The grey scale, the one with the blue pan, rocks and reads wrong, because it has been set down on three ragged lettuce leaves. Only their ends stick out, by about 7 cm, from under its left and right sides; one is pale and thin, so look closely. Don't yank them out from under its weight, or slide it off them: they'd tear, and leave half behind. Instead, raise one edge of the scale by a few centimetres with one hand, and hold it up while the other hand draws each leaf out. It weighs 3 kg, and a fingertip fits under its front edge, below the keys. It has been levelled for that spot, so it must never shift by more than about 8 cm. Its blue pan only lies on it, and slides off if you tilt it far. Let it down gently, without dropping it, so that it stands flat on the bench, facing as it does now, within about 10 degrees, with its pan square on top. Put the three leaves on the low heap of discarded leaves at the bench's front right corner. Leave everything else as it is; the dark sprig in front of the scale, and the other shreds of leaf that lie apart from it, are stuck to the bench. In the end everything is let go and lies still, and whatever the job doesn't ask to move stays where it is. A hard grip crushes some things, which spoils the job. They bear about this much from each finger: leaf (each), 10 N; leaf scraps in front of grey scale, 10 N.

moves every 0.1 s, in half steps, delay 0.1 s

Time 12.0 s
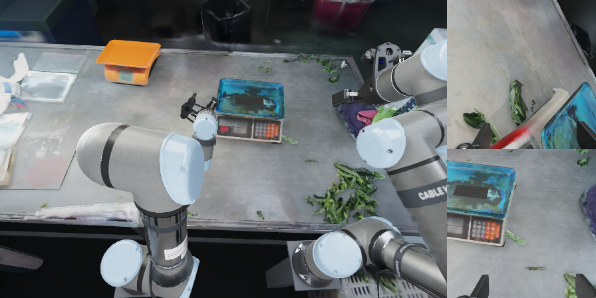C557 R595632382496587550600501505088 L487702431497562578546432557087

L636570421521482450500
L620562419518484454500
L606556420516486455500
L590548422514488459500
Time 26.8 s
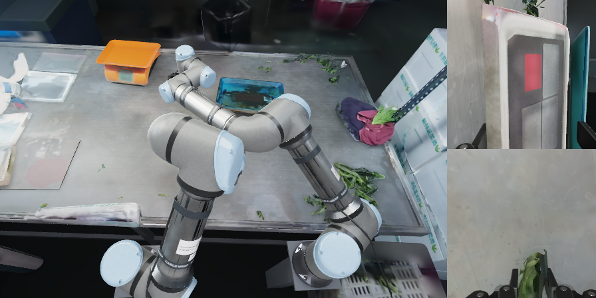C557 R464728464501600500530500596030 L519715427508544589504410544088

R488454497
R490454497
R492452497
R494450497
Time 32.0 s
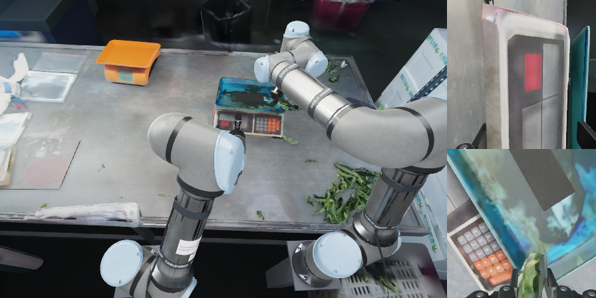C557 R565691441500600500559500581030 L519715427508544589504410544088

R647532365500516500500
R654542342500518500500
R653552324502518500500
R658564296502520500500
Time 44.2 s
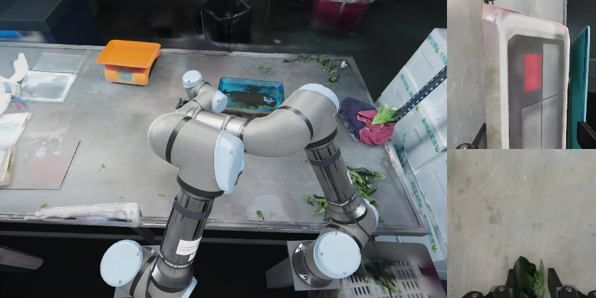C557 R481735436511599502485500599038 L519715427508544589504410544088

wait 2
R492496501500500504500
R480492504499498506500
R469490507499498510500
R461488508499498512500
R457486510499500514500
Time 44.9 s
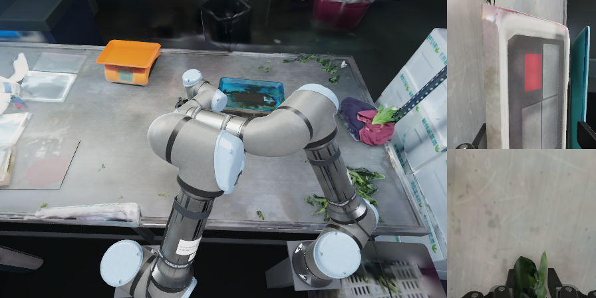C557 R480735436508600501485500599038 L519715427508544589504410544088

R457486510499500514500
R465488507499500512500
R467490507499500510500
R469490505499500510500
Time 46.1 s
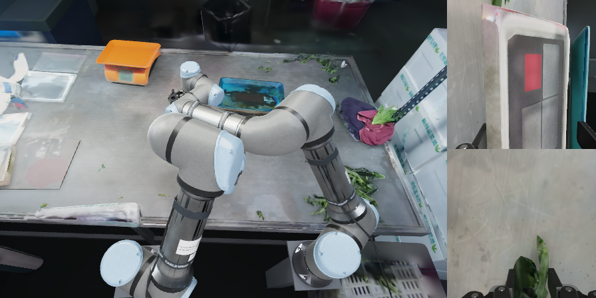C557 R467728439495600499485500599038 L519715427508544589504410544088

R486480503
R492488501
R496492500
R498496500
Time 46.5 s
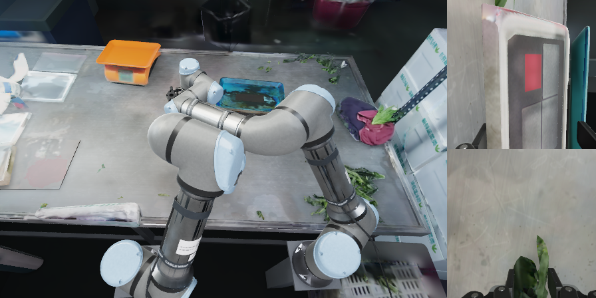C557 R465726440493600499485500599038 L519715427508544589504410544088

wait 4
R496478502
R491426507
R489356513
R491284511
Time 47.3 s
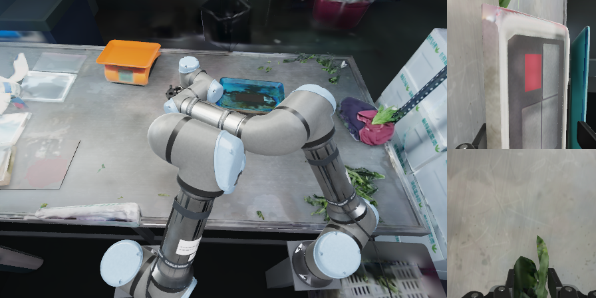C557 R465722440493600499485500599038 L519715427508544589504410544088

R500238504
R504284500
R513292493
R515336489
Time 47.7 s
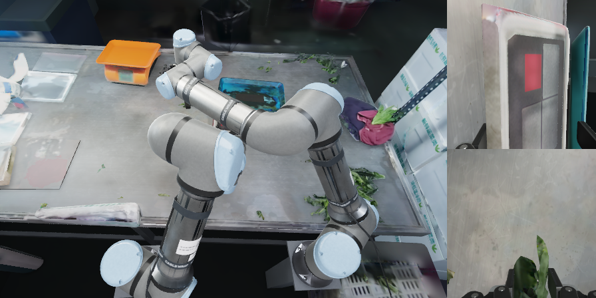C557 R464696441493600499485500599038 L519715427508544589504410544088

R513386491
R511428493
R506462497
R504482498
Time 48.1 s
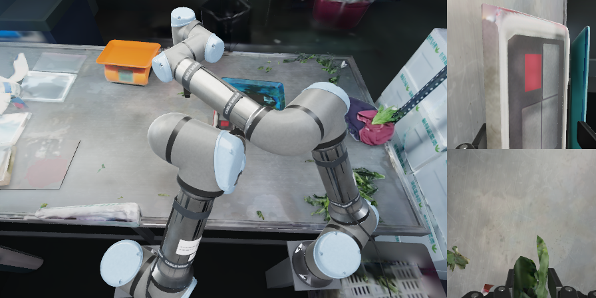C557 R465680440493600499485500599038 L519715427508544589504410544088

R504492500
R502496500
hold
hold
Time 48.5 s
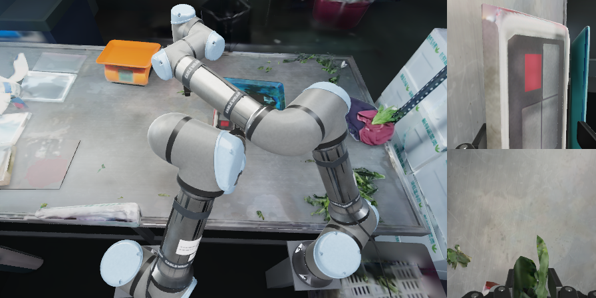C557 R465678440493600499485500599038 L519715427508544589504410544088

hold
R510502503
R533504511500504498500
R570508521500510498500
R620512531498518496500
R671518536498526496500
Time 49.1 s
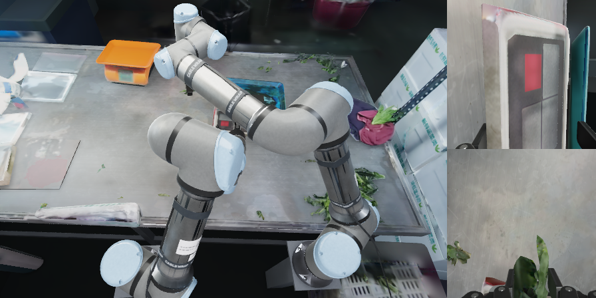C557 R469678441494600499487500599038 L519715427508544589504410544088

R721524537499534494500
R768530530499540494500
R719526519500532496500
R749532506501536494500
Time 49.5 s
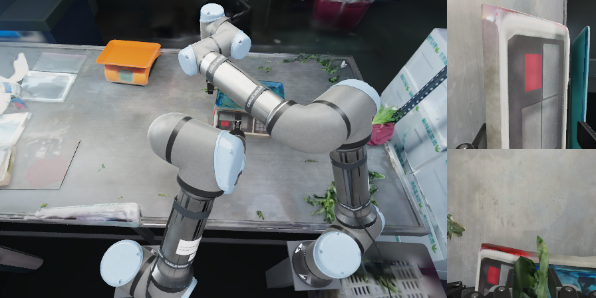C557 R493680446496600499499501600038 L519715427508544589504410544088

R779540484499540494500
R727534483499534494500
R765544459499540494500
R696534464498530496500
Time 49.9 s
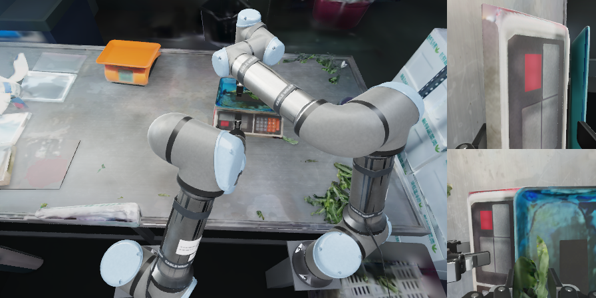C557 R524684445498600500514501599038 L519715427508544589504410544088

R739546438499536494500
R774558406499544494500
R727550415499536494500
R757562380499542494500
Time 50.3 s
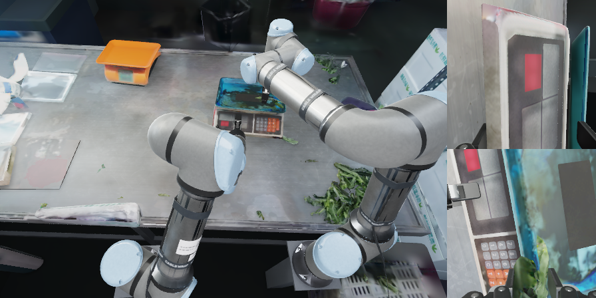C557 R552689439500600499529501596038 L519715427508544589504410544088

R686548405498532496500
R715562370497538494500
R733574333497544494500
R688562357496536496500
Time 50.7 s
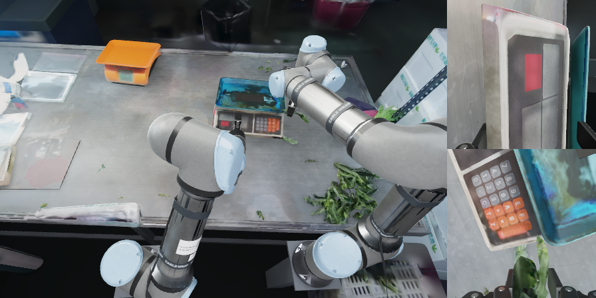C557 R579695426502600498544500590038 L519715427508544589504410544088

R700574324497540494500
R641556367498528496500
R652568336496534496500
R655576308496538496500
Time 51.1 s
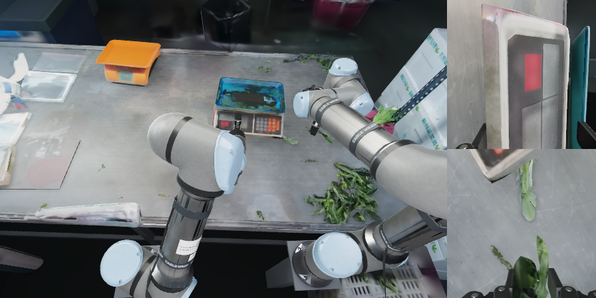C557 R603703407504600497557500582038 L519715427508544589504410544088

R622564341496530496500
R622572321496534496500
R608574315496534496500
R601576307496534496500
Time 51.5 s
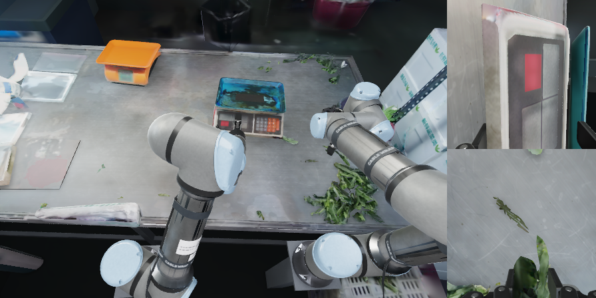C557 R619711387505600495568500573038 L519715427508544589504410544088

R588574315496532496500
R567564340496526498500
R548550378498520498500
R528534420498514498500
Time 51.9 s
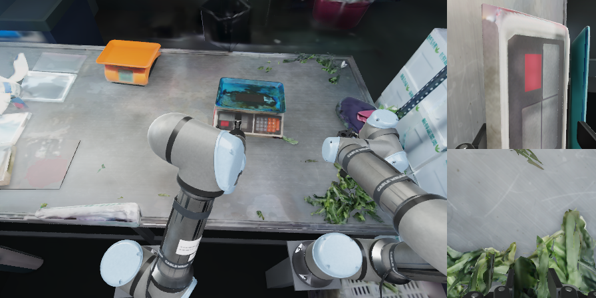C557 R630719365506600492577500564038 L519715427508544589504410544088

R515520453500508500500
R506512474
R503506488
R501504494
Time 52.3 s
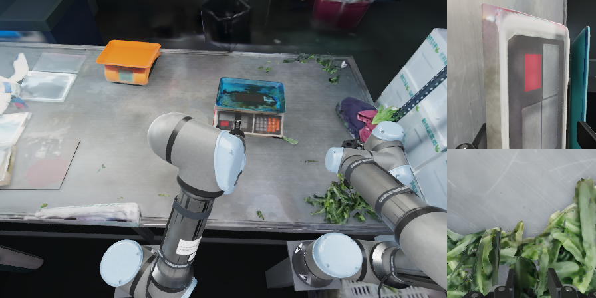C557 R633722358506599492580500561038 L519715427508544589504410544088

R500504496
hold
hold
hold
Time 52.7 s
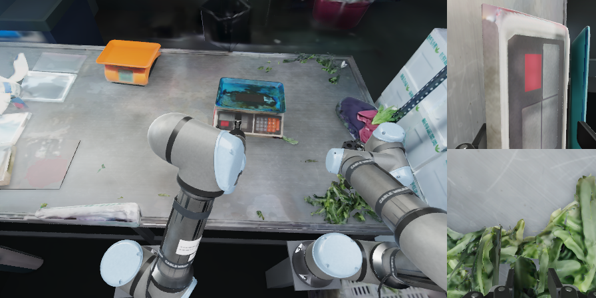C557 R633722357506599492580500560038 L519715427508544589504410544088

hold
hold
R500498500498500498529
R500498500498500498529
R500486500498500498529
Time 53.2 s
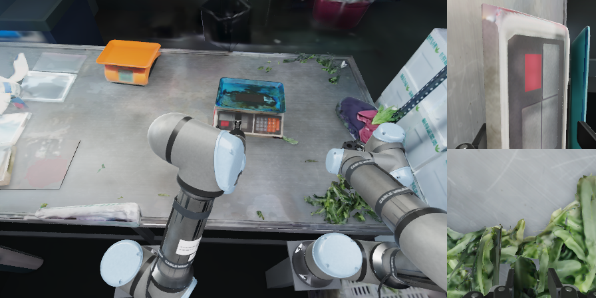C557 R633723357506599492580500560038 L519715427508544589504410544088

R500474502500500500529
R500474502500500500516
R500478502
R500486502
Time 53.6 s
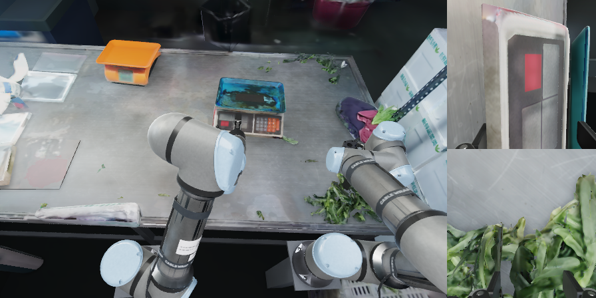C557 R633721357507599491580500560067 L519715427508544589504410544088

R500492502
R500496502
hold
hold
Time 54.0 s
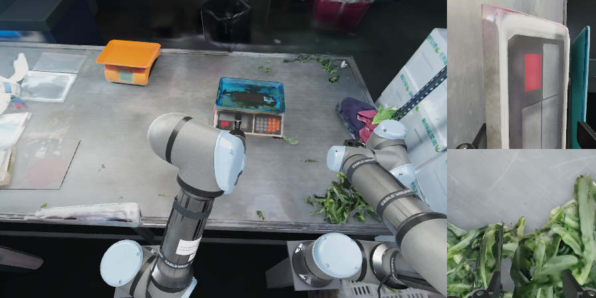C557 R633720357506599491580500560067 L519715427508544589504410544088

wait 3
R485500533504496502500
R445500611511484509500
R379504716520466520500
R385506700518468518500
R320516766526456527500
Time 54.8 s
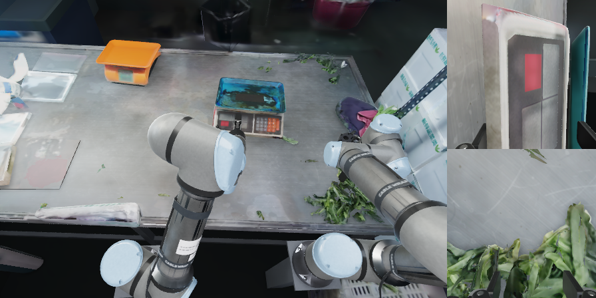C557 R627719369503600496576500565067 L519715427508544589504410544088

R354516703518466520500
R298528740524456526500
R340524678516466520500
R307534687518462524500
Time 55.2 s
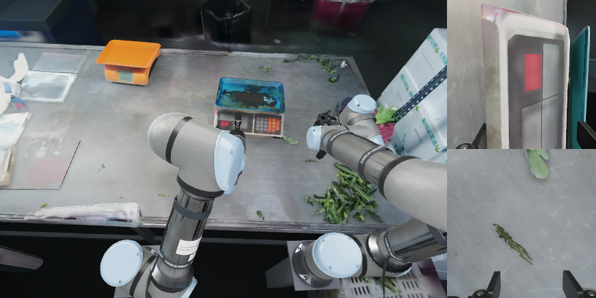C557 R608721397494600505565500576067 L519715427508544589504410544088

R325534654516466522500
R365528614511476515500
R409520572507484511500
R448512539504492504500
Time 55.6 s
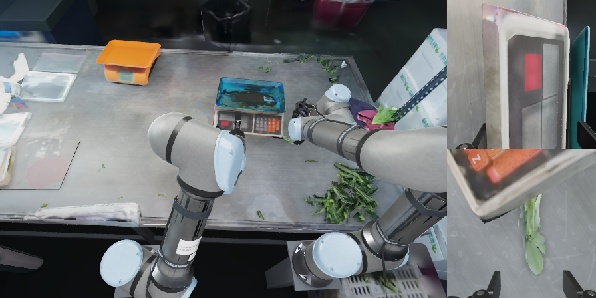C557 R588724416484598510554500584067 L519715427508544589504410544088

R474508518
R487504509
R494504503
R496502502
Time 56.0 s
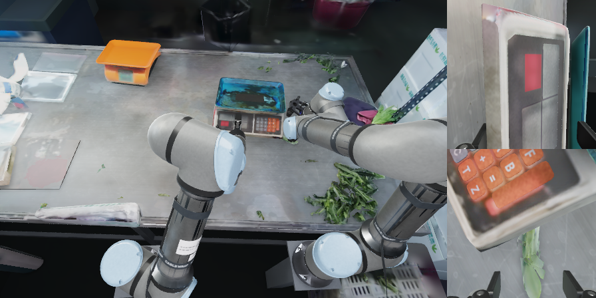C557 R584725419482598511551500586067 L519715427508544589504410544088

hold
hold
hold
hold
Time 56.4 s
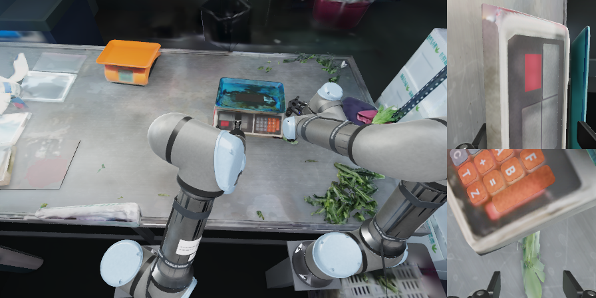C557 R583726420483598511551500586067 L519715427508544589504410544088

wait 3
R500510500
R500522504
R497534506
R497544508
R495546508
R493548507
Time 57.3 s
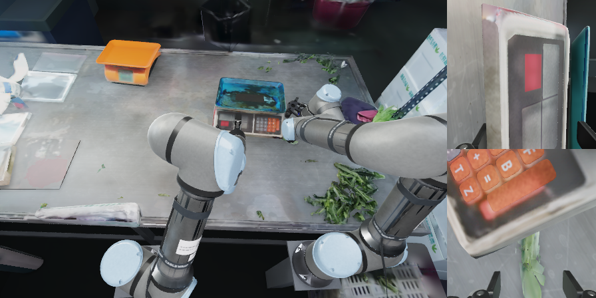C557 R583729420483598511551500586067 L519715427508544589504410544088

R493542505
R494536503
R494526503500502500464
R496516502500502500464
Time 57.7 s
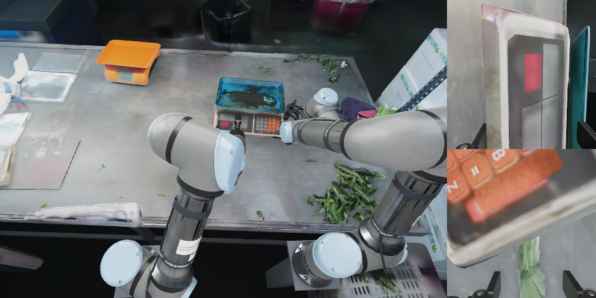C557 R583733421483598511552500586067 L519715427508544589504410544088

R496510500500502500464
R498506500
R498504500500500500478
R498504500500500500494
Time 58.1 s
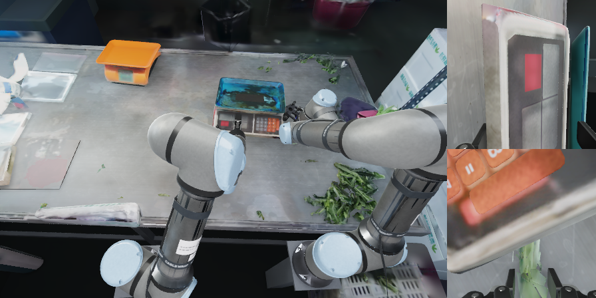C557 R582735421483598511552500585034 L519715427508544589504410544088

hold
hold
hold
hold
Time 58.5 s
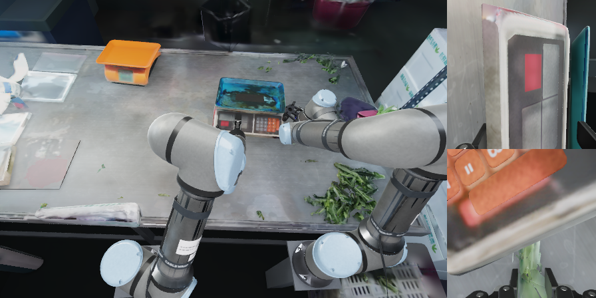C557 R582735421483598511552500585031 L519715427508544589504410544088

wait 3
R511498493
R521498488
R530498483
R536496479
R538494478
R540494478
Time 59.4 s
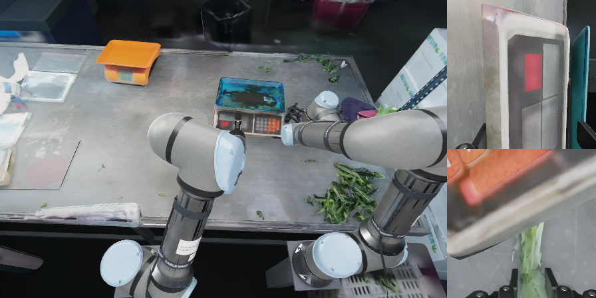C557 R585736419483598511552500585031 L519715427508544589504410544088

R540494478
R540492476
R540488478
R538482478
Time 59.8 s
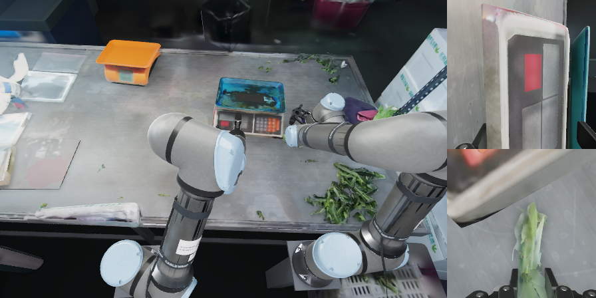C557 R590735417483598511552500585031 L519715427508544589504410544088

R534474481
R530468483
R525462486
R523458486
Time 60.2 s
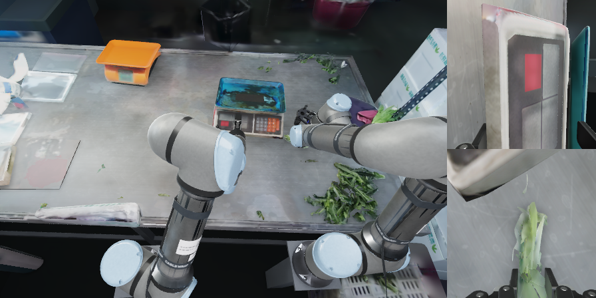C557 R594733414483598511552500585031 L519715427508544589504410544088

R521456488
R519454490
R515452493
R510450497
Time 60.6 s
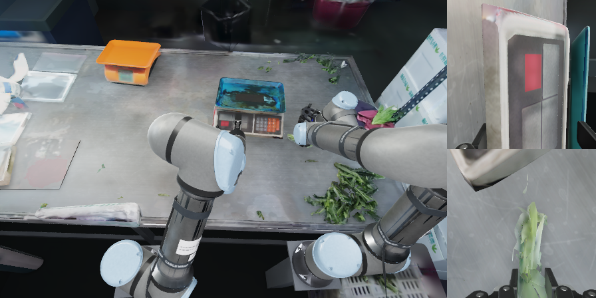C557 R596728412483598510552500585031 L519715427508544589504410544088

R508460499
R504472500
R504482500
R502488502
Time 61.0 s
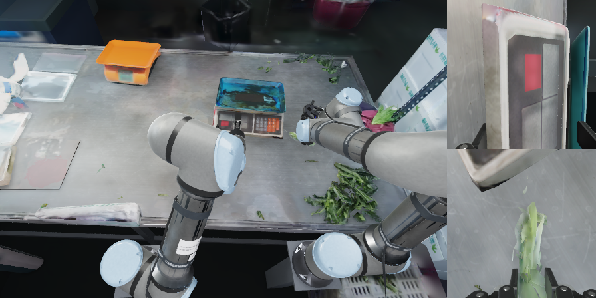C557 R597724412483598510552500585031 L519715427508544589504410544088

R502492502
R502494502
R502494502
R500496502
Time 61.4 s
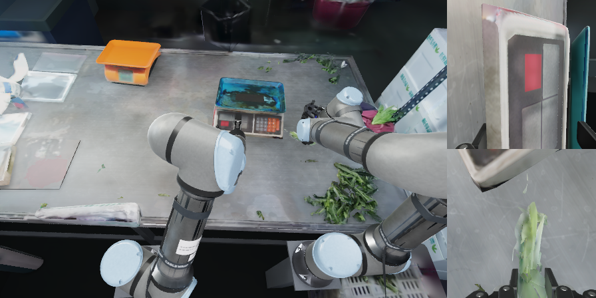C557 R597723412483598511552500585031 L519715427508544589504410544088

hold
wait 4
R521500490500502500500
R574498459500510500500
R643496409500522500500
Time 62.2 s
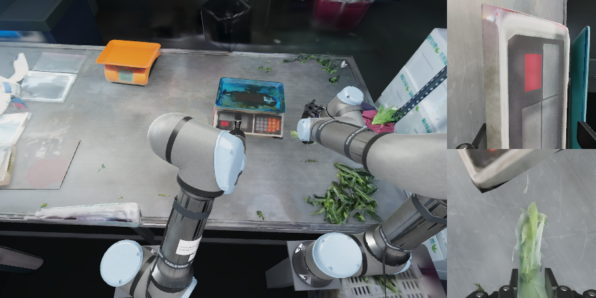C557 R598722412483598511553500585031 L519715427508544589504410544088

R709496349500534500500
R682496363500530500500
R702498318500536500500
R646500359498528500500
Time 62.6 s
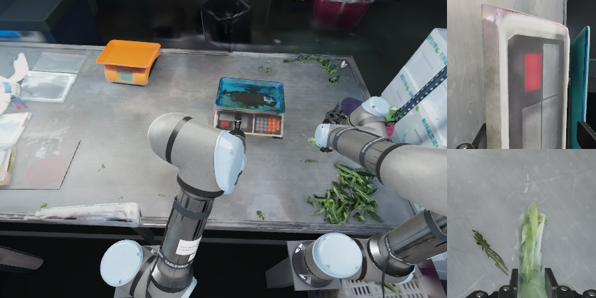C557 R618722399484598513561499579031 L519715427508544589504410544088

R658504318498534502500
R652506293498538502500
R617506328500530502500
R601508327500530500500
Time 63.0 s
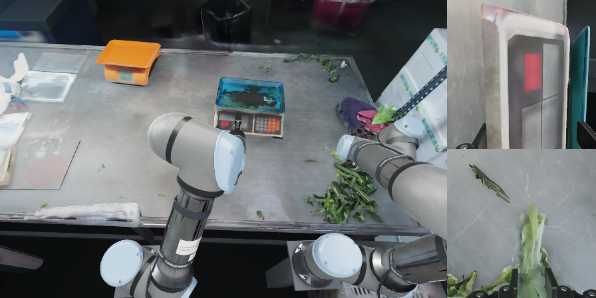C557 R638722378486598515572500570031 L519715427508544589504410544088

R572508360500524500500
R548506398500516500500
R528504434500510500500
R514504463
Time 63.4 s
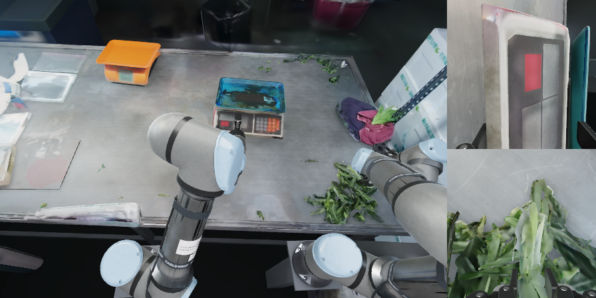C557 R648722361487598517579500562031 L519715427508544589504410544088

R506502480
R503502490
R501502494
R500502496
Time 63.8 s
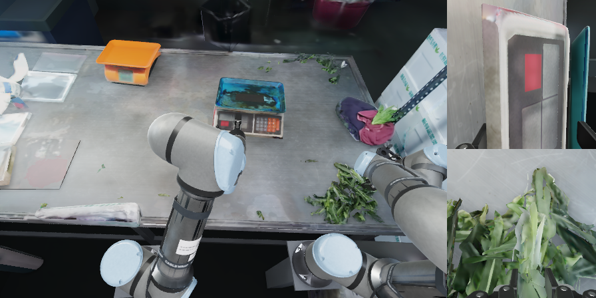C557 R649722358488598517580500560031 L519715427508544589504410544088

hold
hold
hold
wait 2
R500500502500500500535 L500508500
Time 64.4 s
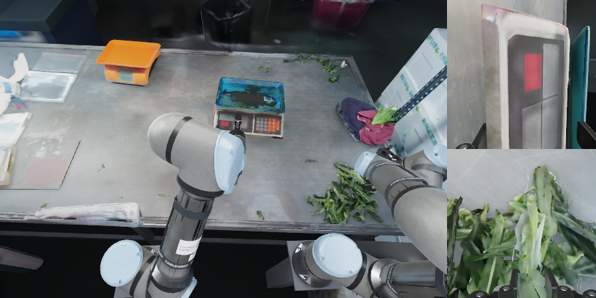C557 R649723357488598517580500560031 L519715427508544589504410544088

R500498502500500500535 L500520498498500502500
R500486502500500500539 L500530498496500502500
R500476502500500500539 L500540496494500501500
R500464502500500500529 L500544496494500501500
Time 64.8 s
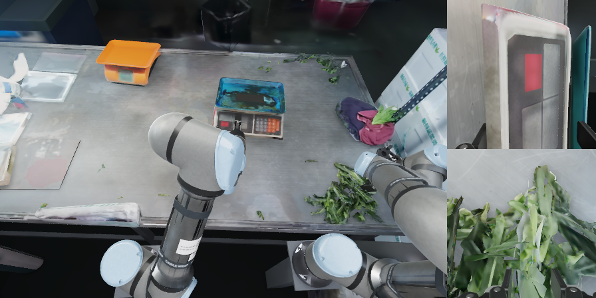C557 R649722357487598516580500560052 L519716427508545589504411545088

R500458502500500500512 L500544496492500501500
R500454502500500500507 L500540496
R500452502500500500506 L500536496
R500450502500500500507 L500532496
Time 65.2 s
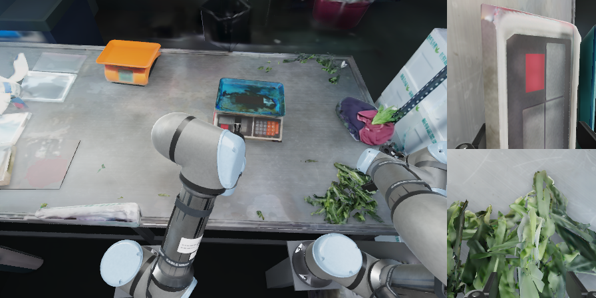C557 R649718357487598516580500560073 L519721427508547588505412547088

R500450502500500500506 L500528496
R502450502500500500507 L500522496
R502450500500500500506 L501520494
R502452500502500500507 L501514492
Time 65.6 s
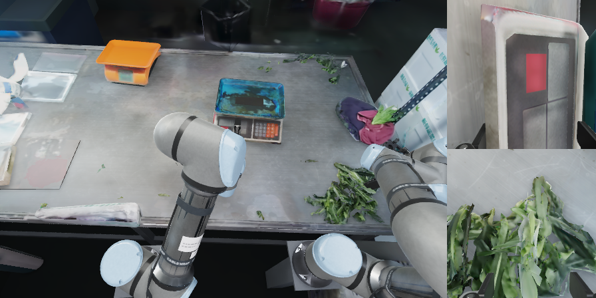C557 R649712358487598516580501560079 L519724426508548587505412548088

R502452500502500500506 L501512490
R500452500502500498507 L499508486
R502450500500500498506 L500506482
R502462500 L498504474
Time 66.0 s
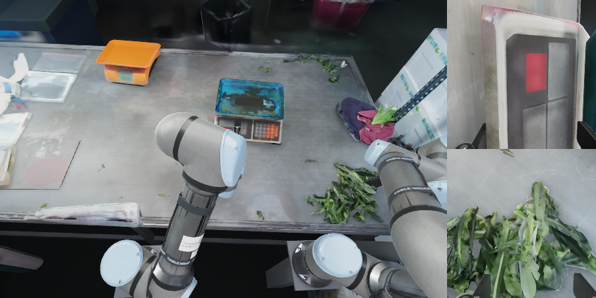C557 R649707358487598516580500561085 L519725426508548588505412547088

R502472500 L497502466
R502484502 L498496462
R500490502 L496492459
R500494502 L497494468
